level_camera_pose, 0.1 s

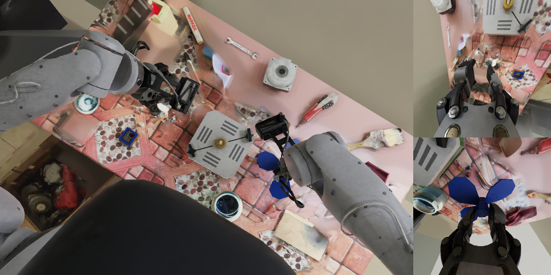R 199 977 74, -1 100 0, 91 1 41, 30. L -85 896 244, 45 89 5, -42 26 -87, 23. Camera 1078, 0 99 15, 100 0 0
R550744268499600500591501541030 L479724311545589505458526413023

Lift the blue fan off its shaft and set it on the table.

R556751265499600499591501541000 L481726307541591502448525418022
